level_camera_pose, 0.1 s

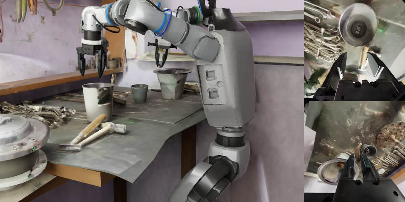R 31 115 1230, -12 99 -4, -99 -12 -7, 13. L -182 117 956, -9 99 13, 97 12 -22, 49. Camera 272, 0 21 98, 100 1 0
R508529557488599496401488493013 L454529489491599513597512478049

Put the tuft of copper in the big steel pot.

R514527570488599495401489506000 L454529489491599513597512478050
